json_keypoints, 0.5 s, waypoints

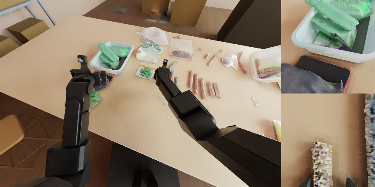R 672 -134 14, 48 -16 -86, -29 -96 2, 32. L 561 265 196, 91 8 -41, 4 -99 -12, 99. Base. Camera 218 25 562, 50 0 -86, -1 -100 0
{"right": {"points": [614.2, -114.1, 117.4, 679.1, -108.5, 13.3, 663.9, -158.7, 14.3]}, "left": {"points": [452.0, 254.9, 245.9, 563.0, 205.9, 189.2, 558.8, 323.9, 203.7]}, "base": [0.0, 0.0, 0.000]}

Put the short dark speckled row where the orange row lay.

{"right": {"points": [617.0, -106.4, 120.7, 677.4, -109.0, 16.1, 669.3, -136.7, 16.0]}, "left": {"points": [452.1, 254.9, 245.9, 563.0, 205.8, 189.1, 558.8, 323.8, 203.6]}}
